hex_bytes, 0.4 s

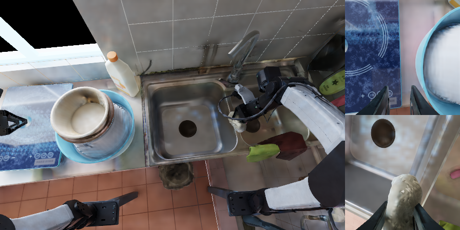R 261 616 229, -30 95 0, 87 28 41, 28. L -467 463 158, 11 91 40, 99 -15 6, 26. Camera 859, 0 93 36, 100 0 0

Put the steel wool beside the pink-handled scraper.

77FA2E7567DA82582DC5F800800800800800800BC5
